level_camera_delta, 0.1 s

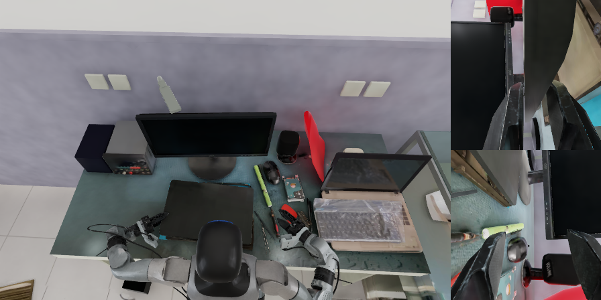R 200 977 363, -65 19 74, 2 -96 27, 50. L -245 1024 382, 85 10 51, -8 99 -6, 15. Camera 1087, -1 83 56, 100 1 0

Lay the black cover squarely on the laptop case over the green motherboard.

R500500500 L500500500500500500485
